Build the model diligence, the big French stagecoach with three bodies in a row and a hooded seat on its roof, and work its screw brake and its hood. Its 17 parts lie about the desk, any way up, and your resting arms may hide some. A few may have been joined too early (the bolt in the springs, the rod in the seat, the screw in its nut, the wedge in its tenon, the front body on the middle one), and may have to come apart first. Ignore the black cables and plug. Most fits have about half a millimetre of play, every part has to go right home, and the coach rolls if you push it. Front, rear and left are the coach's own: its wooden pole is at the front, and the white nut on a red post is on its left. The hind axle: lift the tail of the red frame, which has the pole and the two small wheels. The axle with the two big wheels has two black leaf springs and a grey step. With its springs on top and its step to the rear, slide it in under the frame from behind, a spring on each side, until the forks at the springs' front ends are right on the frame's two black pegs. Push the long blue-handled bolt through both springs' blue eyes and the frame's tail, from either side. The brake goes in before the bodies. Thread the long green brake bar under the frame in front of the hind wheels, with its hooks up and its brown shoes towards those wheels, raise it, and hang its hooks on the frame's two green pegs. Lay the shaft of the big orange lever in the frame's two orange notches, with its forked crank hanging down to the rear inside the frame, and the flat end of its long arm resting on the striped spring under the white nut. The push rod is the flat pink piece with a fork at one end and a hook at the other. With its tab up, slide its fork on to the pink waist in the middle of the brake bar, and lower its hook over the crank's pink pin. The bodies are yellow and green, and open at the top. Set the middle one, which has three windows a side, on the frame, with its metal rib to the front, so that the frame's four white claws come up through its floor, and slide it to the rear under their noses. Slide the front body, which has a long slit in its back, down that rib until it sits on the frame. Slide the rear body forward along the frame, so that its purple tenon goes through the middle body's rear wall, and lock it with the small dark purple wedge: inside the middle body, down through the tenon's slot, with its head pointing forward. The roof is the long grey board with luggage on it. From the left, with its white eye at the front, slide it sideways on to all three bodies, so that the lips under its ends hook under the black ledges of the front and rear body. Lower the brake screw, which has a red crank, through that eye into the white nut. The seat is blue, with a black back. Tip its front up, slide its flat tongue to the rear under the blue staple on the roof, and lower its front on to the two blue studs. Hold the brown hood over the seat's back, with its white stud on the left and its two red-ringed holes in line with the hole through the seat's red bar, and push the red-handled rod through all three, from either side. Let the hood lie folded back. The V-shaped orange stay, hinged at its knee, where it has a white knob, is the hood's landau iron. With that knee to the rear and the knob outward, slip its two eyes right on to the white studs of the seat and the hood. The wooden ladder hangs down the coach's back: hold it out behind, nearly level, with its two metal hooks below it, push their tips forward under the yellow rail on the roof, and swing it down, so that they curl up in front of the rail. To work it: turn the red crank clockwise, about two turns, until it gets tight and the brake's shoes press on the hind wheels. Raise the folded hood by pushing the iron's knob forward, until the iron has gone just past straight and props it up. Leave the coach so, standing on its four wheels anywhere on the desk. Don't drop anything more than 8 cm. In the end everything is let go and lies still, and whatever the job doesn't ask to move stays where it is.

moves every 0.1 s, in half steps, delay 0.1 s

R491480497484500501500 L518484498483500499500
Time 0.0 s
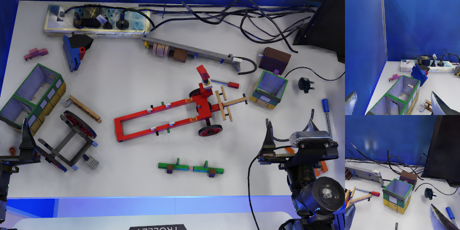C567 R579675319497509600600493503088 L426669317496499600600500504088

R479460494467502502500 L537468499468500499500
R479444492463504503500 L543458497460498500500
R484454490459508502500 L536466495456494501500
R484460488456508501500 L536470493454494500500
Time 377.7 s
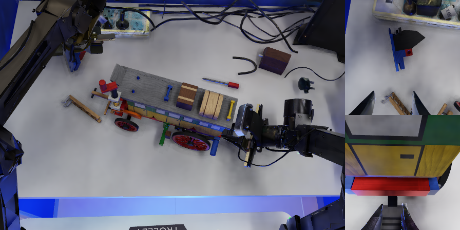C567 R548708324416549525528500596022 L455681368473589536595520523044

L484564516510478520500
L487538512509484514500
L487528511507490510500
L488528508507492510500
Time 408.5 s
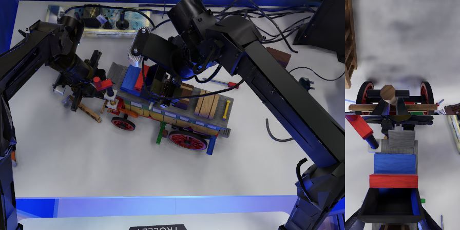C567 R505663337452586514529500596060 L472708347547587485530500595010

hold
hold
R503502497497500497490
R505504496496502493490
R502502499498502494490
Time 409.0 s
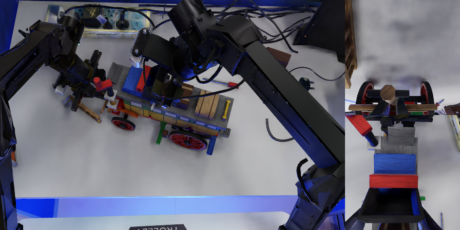C567 R506663336454588514530500596060 L472708347547587485530500595010

hold
hold
hold
hold
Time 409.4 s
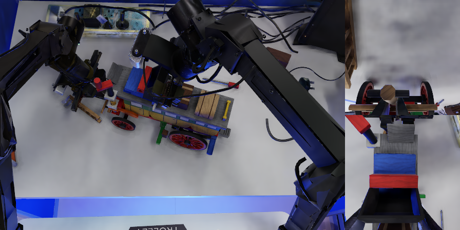C567 R506663336455588514530500595060 L472708347547587485530500595010

hold
hold
R496502501498500494490
R492504502496498489490
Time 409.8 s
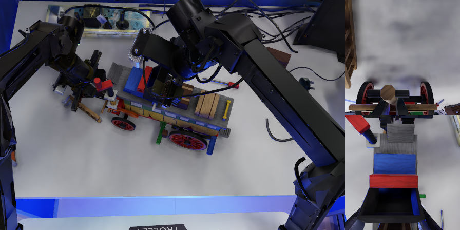C567 R506663336456589513530500595060 L472708347547587485530500595010

R492504502495498485490
R492504502495500483490
R494504500497500490490
hold
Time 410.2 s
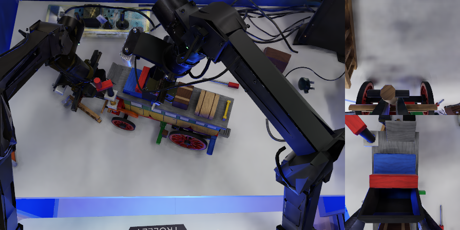C567 R504664337465593511530500595060 L472708347547587485530500595010

R497504499
R498506501
R498506501
R497506499
R497506499
R497506499
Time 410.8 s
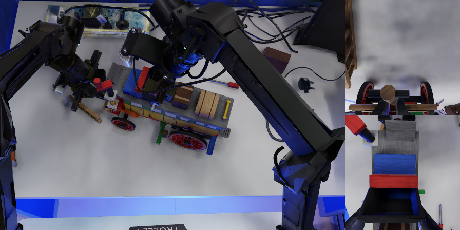C567 R504664337465593511530500595060 L472708347547587485530500595010

R497506499
R497506499
R498504501
R498502501
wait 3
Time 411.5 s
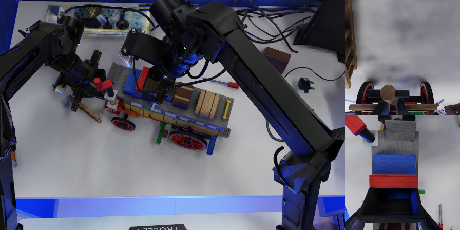C567 R504664337465593511530500595060 L472708347547587485530500595010

hold
R497500499498498501525
R497500499498500501525
R497500499500500500520
R494484502504498505500
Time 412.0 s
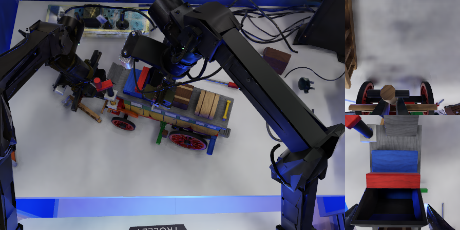C567 R505666337468594508530502595083 L472708347547587485530500595010

R494484502506498505500
R496486501504498505500
R496490501
R505476496
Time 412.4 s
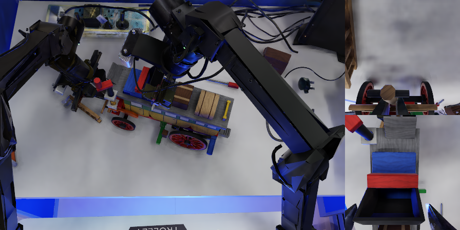C567 R505665337466593510530501595083 L472708347547587485530500595010

R513458496
R520450491
R524454490
R518480490496500495500
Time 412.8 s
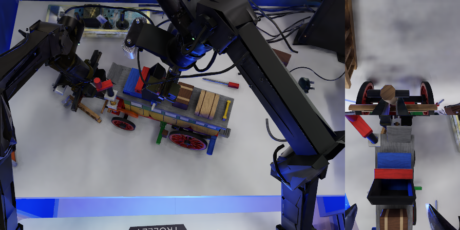C567 R507654337464592512530499595083 L472708347547587485530500595010

R510500493494500495500
R503510497
R502508499
R502508499
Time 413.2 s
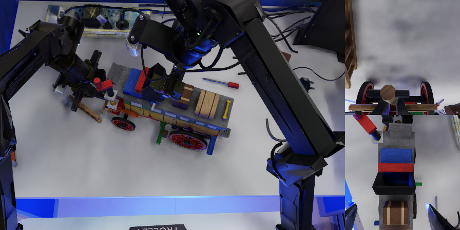C567 R508653336465593511530500595083 L472708347547587485530500595010

R502508499
R500506500
hold
hold
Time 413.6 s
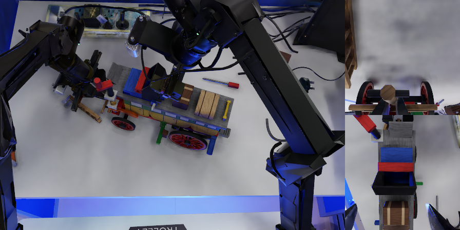C567 R508654336466593510530501595083 L472708347547587485530500595010

hold
hold
R517498526508506500460
R533498552514510498460
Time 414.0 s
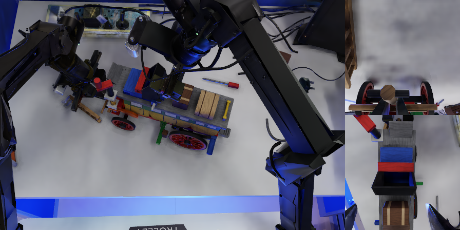C567 R508654336466593510530501595070 L472708347547587485530500595010

R543496570520514496460
R530494549516510497465
R529506545513506494478
R535518550512506490492
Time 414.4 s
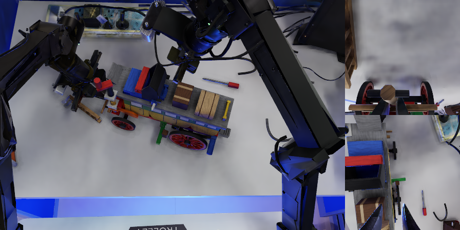C567 R515654346469593520537492593017 L472708347547587485530500595010

R547524563513508488500
R531520545510506491500
R528528537505504490500
R533538538503502489500
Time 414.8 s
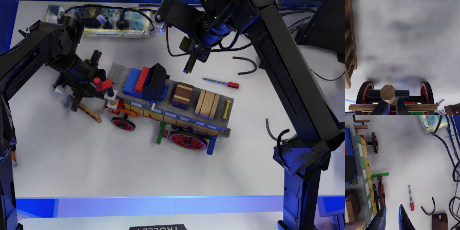C567 R522659355475593526539485591016 L472708347547587485530500595010

R546550546503502484500
R534534535503502489500
R529536526501500489500
R531546524498496488500
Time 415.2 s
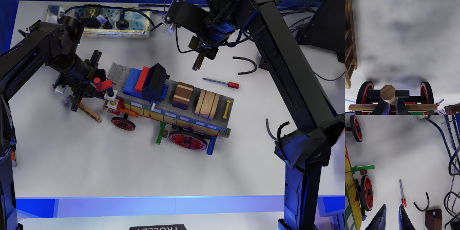C567 R529666361482595526539483590016 L472708347547587485530500595010

R541560529497498484500
R532542523500500487500
R530542516498498488500
R531550513496494489500
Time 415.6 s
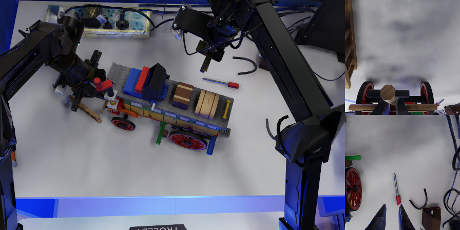C567 R535676364489597523537482591016 L472708347547587485530500595010

R540564515493494485500
R531546511494496489500
R529544506494496489500
R532552501492494488500
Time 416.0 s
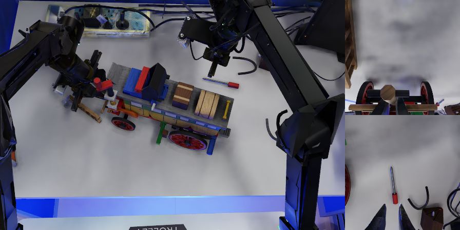C567 R541686366495598518533485593016 L472708347547587485530500595010

R537564499489494487500
R530548501493496490500
R523536499495494491500
R520532498496494493500
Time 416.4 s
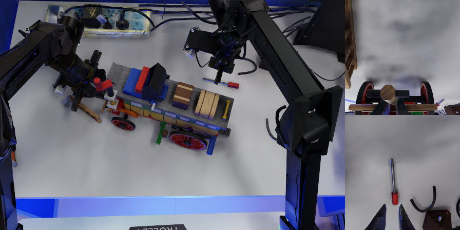C567 R547695365500599512529489595016 L472708347547587485530500595010

R522534495493496492500
R520530496494496494500
R516524497496498495500
R512518498496498495500
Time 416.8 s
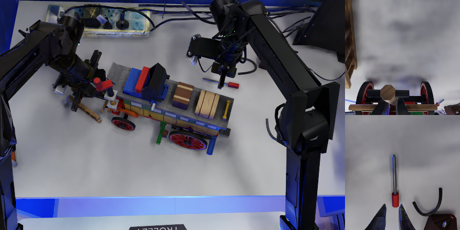C567 R550701364503600507526492596016 L472708347547587485530500595010

R512516498496498495500
R512516498496498495500
R511514496
R511516496496498495500
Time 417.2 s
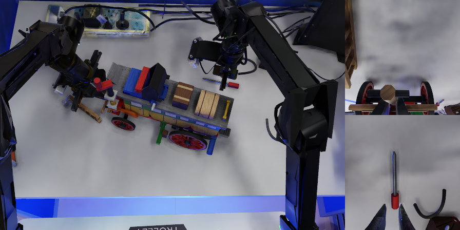C567 R551704364504600505525494597016 L472708347547587485530500595010

R510510497
R508504498
R506502498
R504502499
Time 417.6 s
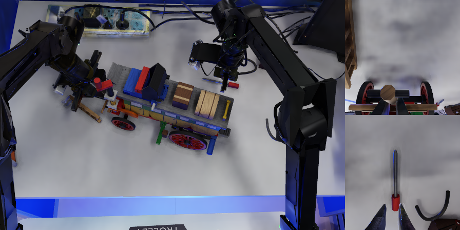C567 R552705364505600504524495597016 L472708347547587485530500595010

R504500499
R504500499
R504502499
hold
hold
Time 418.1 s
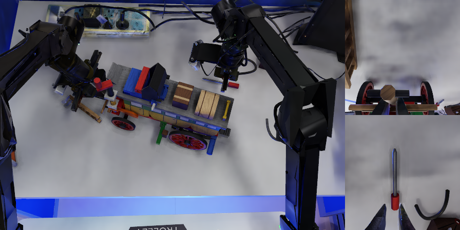C567 R552705364506600505524494597016 L472708347547587485530500595010

hold
R502516499
R502530499
R501522502
R500520506
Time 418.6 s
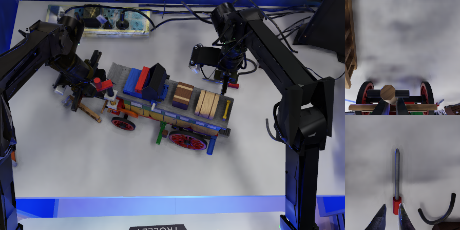C567 R553709363506600503524495597016 L472708347547587485530500595010

R500520508504500499500
R502522506
R499514504
R499510504
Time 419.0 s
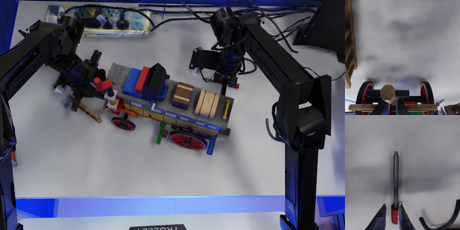C567 R553712363507600504524494597016 L472708347547587485530500595010

R499512504
R499516504
R499516504
R501516504
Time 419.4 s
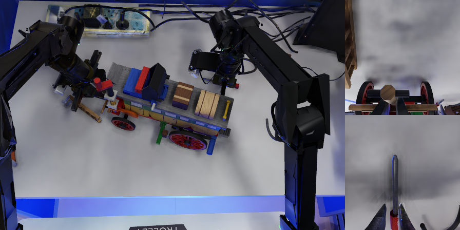C567 R553715363507600504524494597016 L472708347547587485530500595010

R501510504
R499504504
R499500504
hold
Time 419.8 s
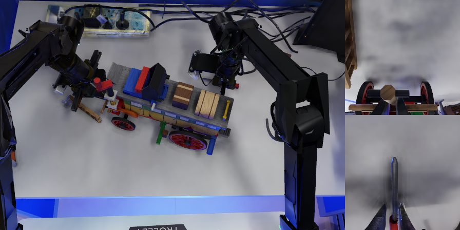C567 R553716364507600504524494597016 L472708347547587485530500595010

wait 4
R499498503500500500484
R501498502500500500484
R500500500500500500495
R499500498498500501495
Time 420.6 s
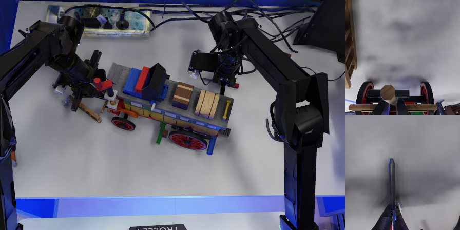C567 R553716364507600505524494597006 L472708347547587485530500595010

R499500498498500501495
hold
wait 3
L500500500500500500514
L500500500500500500513
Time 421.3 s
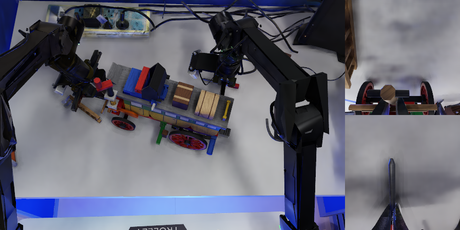C567 R553716364507600504524494597006 L472708347547587485530500595012

L500500500500500500510
hold
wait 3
L490480503
L480462504
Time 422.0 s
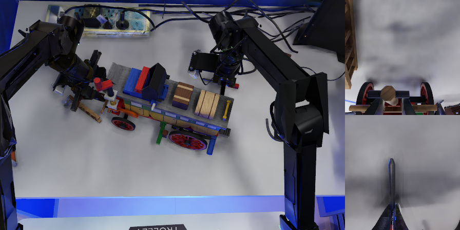C567 R553716364507600504524494597005 L472707348546587486530500595022

L473448506
L472444505
L484460501
L493482498
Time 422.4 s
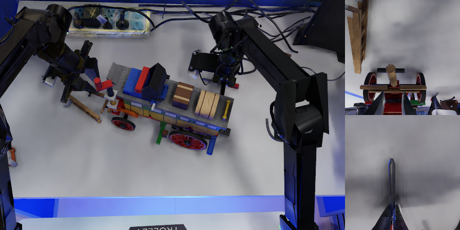C567 R553716364507600504524494597005 L467699350547587486529500596022

L499494496
L502494499
L502496499
L502496499
L502496499
L502496499
hold
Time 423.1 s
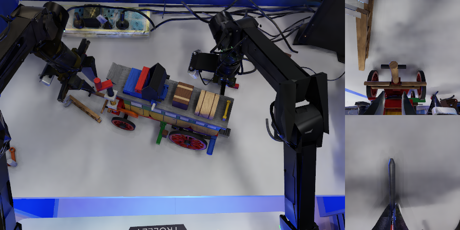C567 R553716364507600504524494597005 L466698349547587486529500596022

hold
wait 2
R502472499 L498456482515498500509
R502442499 L497414463529496499509
R491440499503504503495 L497400470535494499500
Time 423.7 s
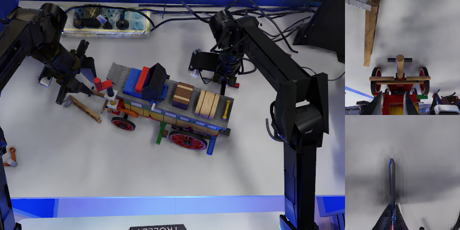C567 R553713364507600503524495597005 L466690344548588492529493595030

R483448499505510509495 L498422480532494501500
R479460500504514513495 L495442478526494502500
R483472499503510510495 L496462489518496503500
R479468500504512513495 L495456491520496502500
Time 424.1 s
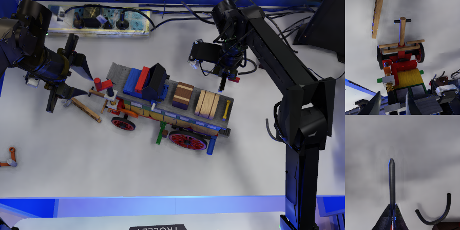C567 R551705364502600505530494595005 L466675339548587509527475593030

R473462500505516517495 L495450485523494501500
R467456502507520521495 L498434480527494500500
R475468501504514513495 L498458492519496500500
R469460501503518518495 L499452490523494501500
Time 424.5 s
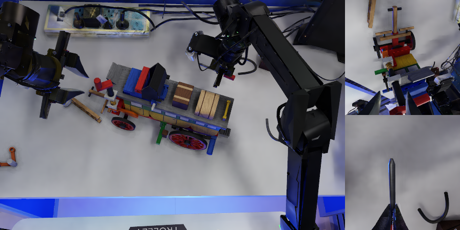C567 R546700365492599508539496592005 L466665335549584522525462589030

R458446501504524526495 L502432479534492502500
R448432500504528534495 L507410475544492501500
R444428501505528536495 L508414479544490499500
R445430498501528535495 L510430484542490499500
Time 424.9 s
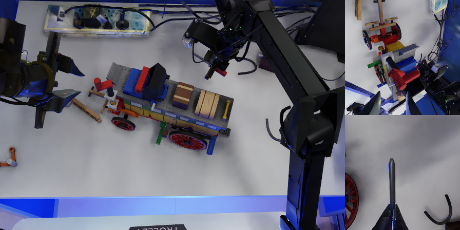C567 R538690365477597512552502585005 L468650328548577543523442578030

R445430498501526535495 L513434488544490499500
R446428494497526539495 L517440493546490498500
R446426494497524539495 L520444498546488498500
R446424494496524539495 L526452502546488498500
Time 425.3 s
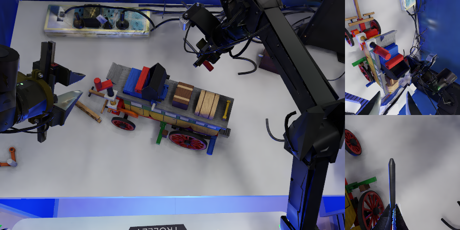C567 R529679364459590515563517576005 L472639322547562563521423560030

R447424492494522540495 L529458506547488496500
R448426487492520540495 L532466507547488496500
R449426485490518541495 L535468510549486495500
R450428480488516542495 L538474513549486495500
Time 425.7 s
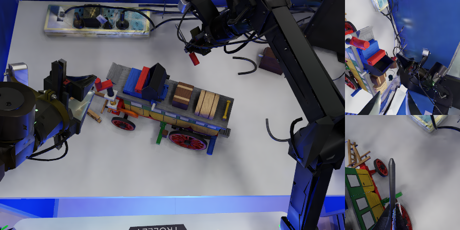C567 R521668362443581516567533567005 L478636320546545576519411541030

R451430478485514540495 L540478513549486495500
R453432477483512541495 L542482514548488493500
R456432472482510541495 L544486513550488493500
R459432469481506540495 L548490514550488493500
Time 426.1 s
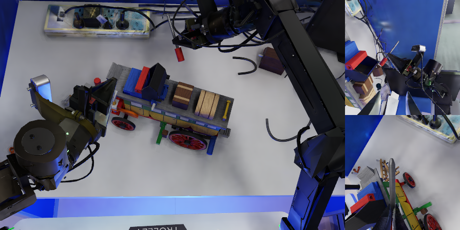C567 R512656357425565514561558554005 L488636321543519588518402512030

R459434465479504540495 L550494513550488493500
R464436459478502538495 L550496512549490491500
R468438458477500539495 L547496510549490491500
R474442458477496534495 L525486505533492492500
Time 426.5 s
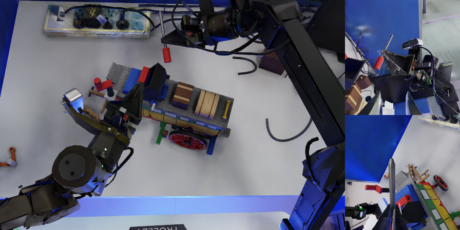C567 R506646350413548507547578542005 L500641323540493592518403485030

R479450460480494529495 L503476501518494490500
R483460466484494524495 L492478502508494491500
R489470478493496517495 L497492503503496497500
R492474482496496514495 L497496503
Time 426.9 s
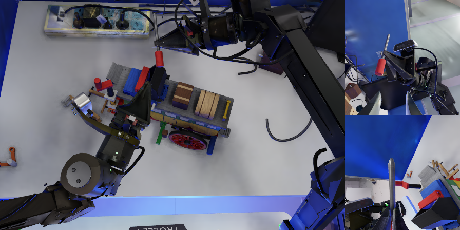C567 R504640344407536500534588534005 L500639322538485591516404478030

R494476481493496513495 L497496503
R493476479493494513495 L499496503
R494476481495494510495 L499496503
R495478483497496509495
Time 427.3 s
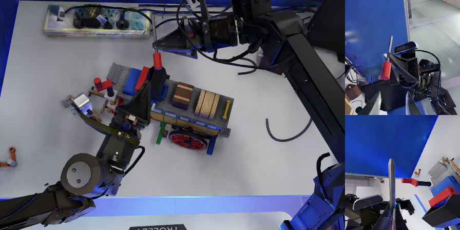C567 R503638341405532497529591529005 L500639323537485592515404478030

R495478483497496509495
R495478483497496511495
R495482485497496509495
R497484490500496506495
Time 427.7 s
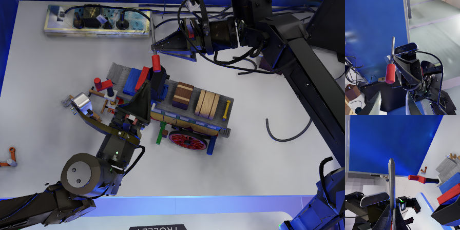C567 R502637339404528494525593526005 L500638323537485592515404478030

R498486494
R498488494
R499490496
R499490496
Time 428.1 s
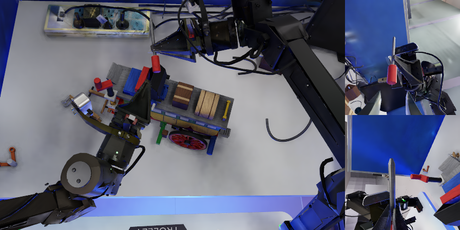C567 R502636339404527494525594525005 L500638323537484592515404478030

R499490496
R499492498
R499496498
hold
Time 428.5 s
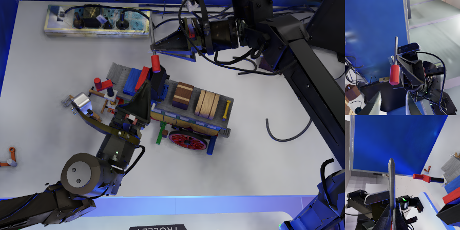C567 R502635338404526493523593527005 L500638323537484592515404478030

hold
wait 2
L507498515
L513494527
L515494529500504500500
